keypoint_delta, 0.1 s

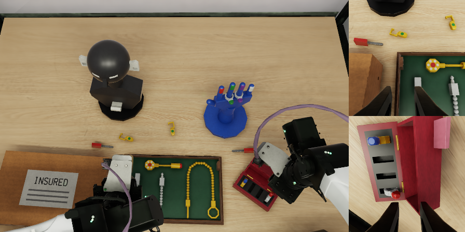R 263 792 167, -8 100 5, 67 1 74, 22. L -115 760 171, 1 71 71, 100 1 -2, 25. Camera 871, 1 92 40, 100 -1 0

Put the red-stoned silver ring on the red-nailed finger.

R502499497502497480492503477 L500500500
